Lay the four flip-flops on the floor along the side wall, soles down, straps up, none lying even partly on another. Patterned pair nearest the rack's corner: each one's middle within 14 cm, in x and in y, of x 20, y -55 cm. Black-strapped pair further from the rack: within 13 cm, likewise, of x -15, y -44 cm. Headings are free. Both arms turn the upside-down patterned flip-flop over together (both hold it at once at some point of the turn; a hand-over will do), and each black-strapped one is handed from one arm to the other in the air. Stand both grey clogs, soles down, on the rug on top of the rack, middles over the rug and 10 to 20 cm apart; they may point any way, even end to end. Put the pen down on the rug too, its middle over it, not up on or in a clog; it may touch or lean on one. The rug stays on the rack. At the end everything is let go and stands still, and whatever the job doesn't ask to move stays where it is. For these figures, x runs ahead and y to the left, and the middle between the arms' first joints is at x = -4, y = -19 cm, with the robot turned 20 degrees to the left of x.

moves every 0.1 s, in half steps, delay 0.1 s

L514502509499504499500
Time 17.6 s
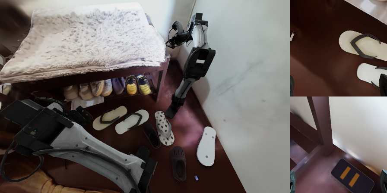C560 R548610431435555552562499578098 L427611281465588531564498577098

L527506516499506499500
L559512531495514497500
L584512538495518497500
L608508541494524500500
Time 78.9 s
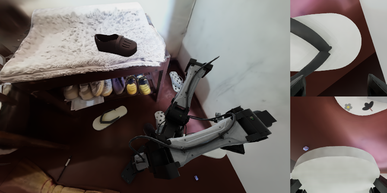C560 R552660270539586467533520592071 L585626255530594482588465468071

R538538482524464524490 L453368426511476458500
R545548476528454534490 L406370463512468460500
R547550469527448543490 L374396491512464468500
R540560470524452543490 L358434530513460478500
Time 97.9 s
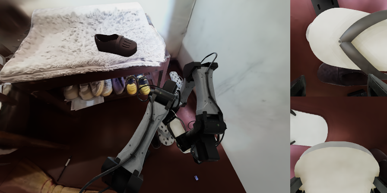C560 R553654263493599487405490469071 L523636300523597513561496421071

R495522446485570492490 L380472494497426497500
R499522469489580488490 L378482485496422498500
R504522489494584487490 L375492480494420500500
R509526519498586486490 L378500474493420501500
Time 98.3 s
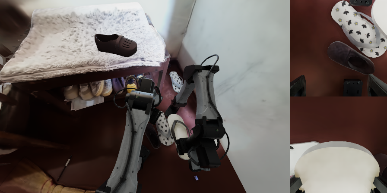C560 R553656257493598481400494505071 L502630299517596521588494453071

R510528539502588485490 L380506467491420502500
R512522559504590486490 L385508463490420504500
R513512566502590487490 L386508459490418504500
R516514579504590489490 L389508454493418504500
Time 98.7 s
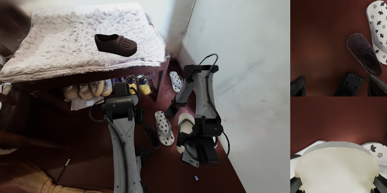C560 R556660265494599485411501546071 L482629294506597524600494496071

R516520585505590488490 L390508451493418504500
R517528589508590488490 L393508445493420504500
R519532590509590486490 L394510441491420502500
R523542589512586487490 L395508438494420502500
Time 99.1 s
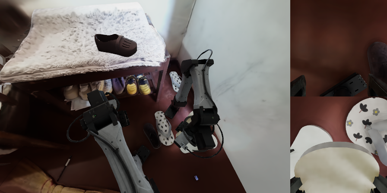C560 R558664279494599491439503579071 L463629286493597523591497541071

R525550585512586487490 L396506437494420502500
R524562572512574487490 L396506437496422504500
R522568558511564488490 L393502437498424504500
R518572535508544491490 L403498439500430506500
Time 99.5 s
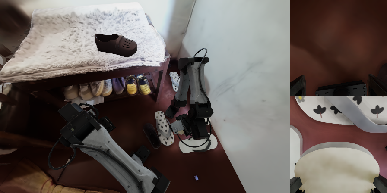C560 R561673293497600499472500596071 L447630275484597516565498576071

R514570519505528493490 L411496442500436506500
R511560512504516496490 L433494455501452504500
R508550512507508496490 L447494464501462504500
R506538513507504496490 L467494481500478503500
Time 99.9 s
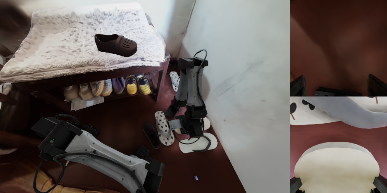C560 R562683294498600498484502599071 L436630267479597511541499591071

R505528512507502496490 L478496490500486503500
R505518509507500496490 L485496495500492503500
R505512506506500498490 L485496495500494503500
R505510506506500498490 L486496496500494503500
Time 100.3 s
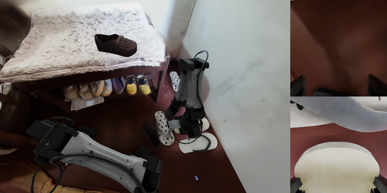C560 R562685295499600499484501599071 L435630266479597510538499592071

R505510506 L486496496500494503500
R504510507 L489498496
R504508507 L493498498
R502506506
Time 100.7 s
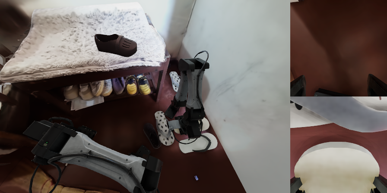C560 R562686295499600500484500599071 L434630266477597510536499593071

R503504503
hold
hold
hold
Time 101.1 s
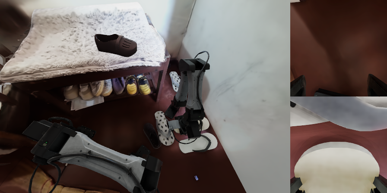C560 R563686295500600501484499599071 L433630265477597509535499593071

hold
R500500500500500500529
R500500500500500500529
R500500500500500500523
hold
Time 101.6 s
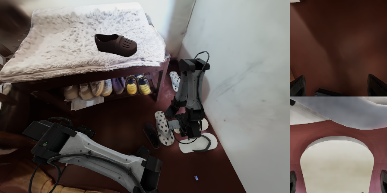C560 R563686295501600501484499599098 L433630265477597509535499593071

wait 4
R499492499
R499482499
R499462496
R499442490
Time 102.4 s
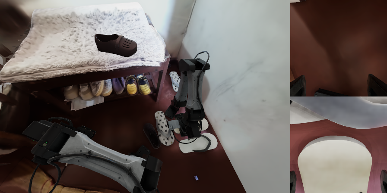C560 R563686298500600506484495599098 L433630265477597509535499593071

R495416470489500499500
R491404463487500501500
R469406450487498501500
R448412439487496501500
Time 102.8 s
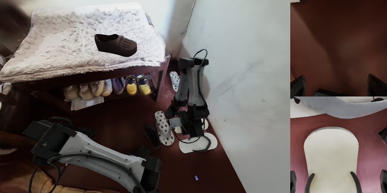C560 R562674296501600505485495599098 L433630265477597509535499593071

R421428431490492501500
R404442430494486502500
R406466442496482501500
R415484452496480501500
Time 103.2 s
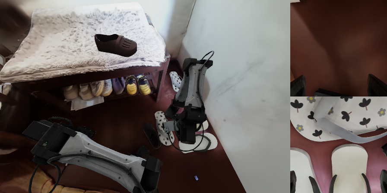C560 R548666286502600503487498599098 L433630265477597509535499593071

R442504468496482501500
R461514474494486502500
R478514482494490502500
R486514491499494501500
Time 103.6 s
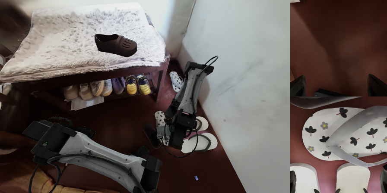C560 R541668282501600501481499598098 L433630265477597509535499593071

R493510501
R494508505
R494504505
R496504504
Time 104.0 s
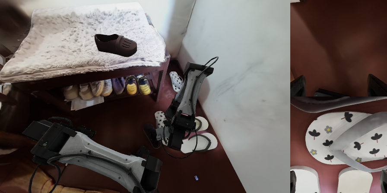C560 R541669281501600501480499598098 L433630265477597509535499593071

R496502504
R496502504
R494502502
R497502503
hold
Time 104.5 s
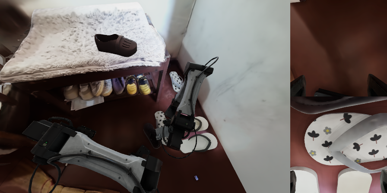C560 R540670282501600501480499598098 L433630265477597509535499593071

hold
hold
R497510500499500501475
R496522498499500501475
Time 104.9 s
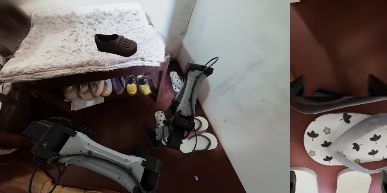C560 R540670281501600501479499598086 L433630265477597509535499593071

R496542501500502500487
R496556501
R500564506
R502562506
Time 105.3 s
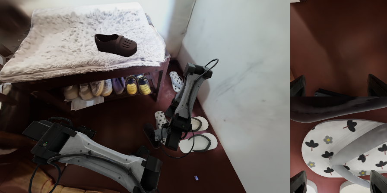C560 R539679281501600500480501598073 L433630265477597509535499593071

R502546506
R502532506
R500516503
R500506500
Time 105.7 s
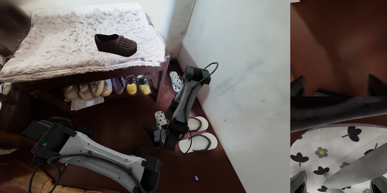C560 R539686282501600501480500598073 L433630265477597509535499593071

hold
hold
hold
R499500499499500501460
R499500499499500501460
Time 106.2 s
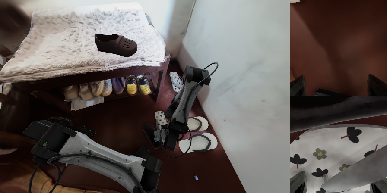C560 R539686281501600501480500598053 L433630265477597509535499593071

R501500501500500500460
R504500499499500499464
R504500499499500499466
R503500500499500499466
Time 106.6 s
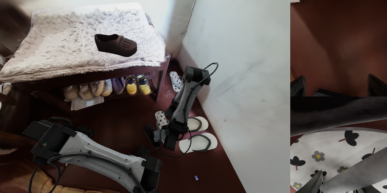C560 R539686281500600501480499598035 L433630265477597509535499593071

R503500500500500500467
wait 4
R501490501
R500480500
R497458497
R495436494496502501490
R483404483485504508490
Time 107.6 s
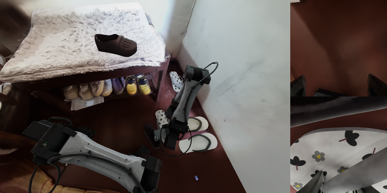C560 R540684283502600502480498598034 L433630265477597509535499593071

R471374480478508511490
R450340480465512523490
R432314477453516534490
R418304479445518546490
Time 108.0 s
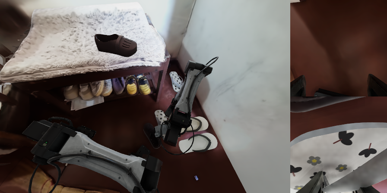C560 R538665283499599490486510598033 L433630265477597509535499593071

R424314490446518542469
R432318502448516541469
R435314505448516544470
R441310509446514545490
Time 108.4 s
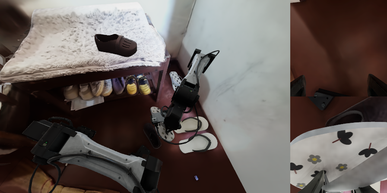C560 R527638283478590463493536593032 L433630265477597509535499593071

R447308512448514544490
R454306517449514545490
R461304519449512545490
R466300519448510546490
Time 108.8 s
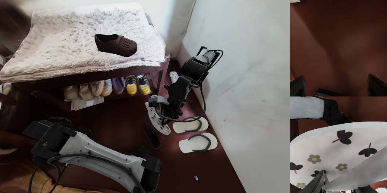C560 R519611285456572446493558581031 L433630265477597509535499593071

R472296522449510548490
R480296523450508549490
R486296526453508550490
R491296529457508551490
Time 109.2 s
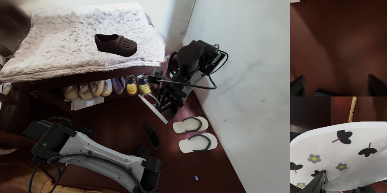C560 R512583289437543435485575565031 L433630265477597509535499593071

R492296531457510551490
R494302535463512552490
R493310541466514549490
R494320553470520551490
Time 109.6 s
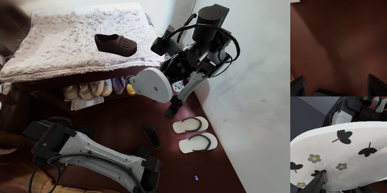C560 R509552294424510436468580550031 L433630265477597509535499593071

R499324568473526551490
R504336590479536548490
R505344602481544548490
R507368617486552542490
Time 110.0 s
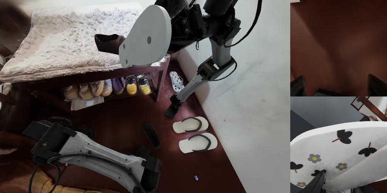C560 R504528308413483454459577548031 L433630265477597509535499593071

R507392622489558536490
R509420631491564526490
R513438635492568521490
R525458640491572514490
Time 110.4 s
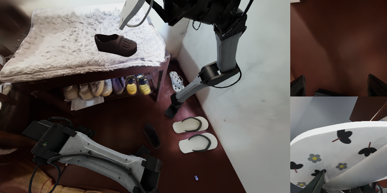C560 R502517330405471488470575559031 L433630265477597509535499593071

R535470642490574509490
R552484641488576505490
R562496637487576503490
R576510628484574500490
